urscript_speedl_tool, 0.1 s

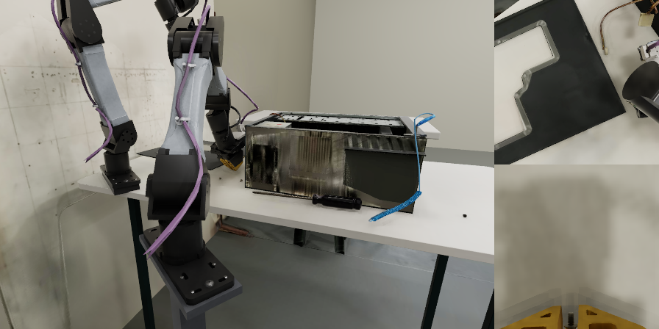R -40 276 859, 28 93 24, 72 -4 -69, 4. L -162 -36 947, 39 88 27, 55 1 -83, 93. Camera 289, 0 30 95, 100 0 0

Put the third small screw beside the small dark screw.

speedl(in_tool([-0.006, 0.008, -0.029, -0.04, -0.04, -0.02]), a=5) # right
rq_move(255) # right
speedl(in_tool([0.000, 0.000, 0.000, 0.00, 0.00, 0.00]), a=5) # left
rq_move(0) # left
